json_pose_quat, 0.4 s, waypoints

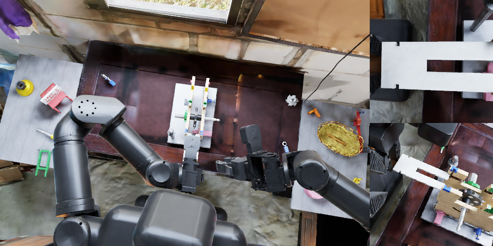R 248 -114 290, 8 48 -87, 43 -81 -41, 24. L 193 -11 156, 1 0 -100, 3 -100 0, 18. Camera 148 -8 1376, 19 3 -98, 16 -99 0
{"right": {"position": [0.248, -0.114, 0.290], "rotation": [0.236, -0.946, -0.204, -0.092], "gripper": 0.024}, "left": {"position": [0.193, -0.011, 0.156], "rotation": [0.001, 1.000, 0.016, 0.004], "gripper": 0.018}}

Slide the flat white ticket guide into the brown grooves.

{"left": {"position": [0.201, -0.011, 0.156], "gripper": 0.000}}
